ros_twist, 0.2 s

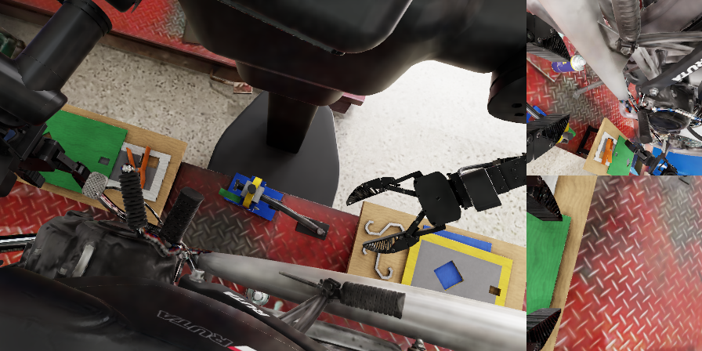R 292 -461 145, 41 10 -90, 21 -98 -1, 105. L 180 189 352, 54 -71 -46, -80 -60 0, 70. Camera 246 31 926, -16 -5 -99, -30 95 0

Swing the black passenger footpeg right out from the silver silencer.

right_twist: {linear: {x: 0.072, y: -0.135, z: -0.029}, angular: {x: -0.02, y: 0.29, z: -0.67}}
right_gripper: {position: 0.105}
left_twist: {linear: {x: 0.135, y: 0.131, z: 0.195}, angular: {x: -0.52, y: -0.02, z: 0.54}}
left_gripper: {position: 0.074}
